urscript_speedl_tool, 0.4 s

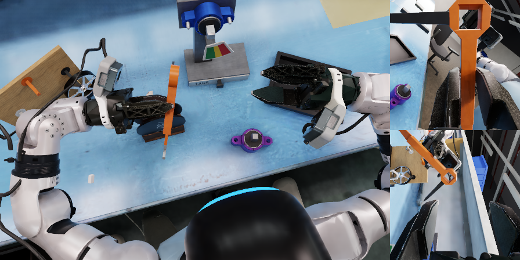R 104 375 181, -100 -3 7, 3 -100 5, 52. L -47 428 169, 99 -6 10, 3 -73 -69, 14. Camera 720, 0 96 28, 100 0 0

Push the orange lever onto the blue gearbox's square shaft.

speedl(in_tool([0.000, 0.000, 0.000, 0.00, 0.00, 0.00]), a=5) # right
rq_move(94) # right
speedl(in_tool([-0.012, 0.018, 0.086, -0.26, -0.13, -0.10]), a=5) # left
rq_move(255) # left
